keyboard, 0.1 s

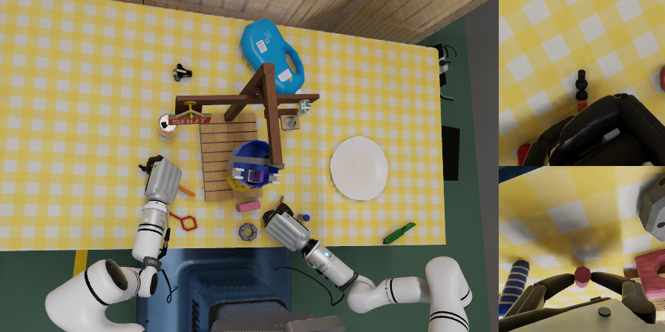R 348 1008 -34, 17 84 51, -95 0 32, 17, tips -7 80 132, -5 121 138, -14 89 85, -32 88 81, -51 93 79. L -3 1006 69, -21 97 14, 49 -2 87, 9, tips 13 79 131, 15 114 137, 20 86 84, 37 87 77, 56 94 73. Camera 1032, 25 96 10, 97 -25 0

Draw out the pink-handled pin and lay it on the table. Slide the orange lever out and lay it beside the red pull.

R> f2 x17 L> f3 x9
